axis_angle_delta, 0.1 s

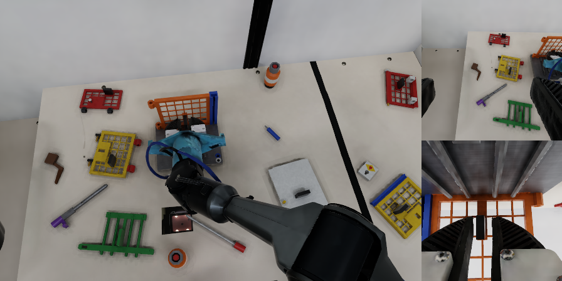R 456 -2 60, 82 0 -57, 1 100 0, 19. L 207 282 340, 79 -4 -61, -2 -100 4, 97. Camera 119 -21 686, 41 -5 -91, -13 -99 0

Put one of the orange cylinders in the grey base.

right position: -1.0 -0.1 0.5; rotation: -0.34 0.45 -0.82 0.2; gripper: 2.2
left position: 0.0 0.0 0.0
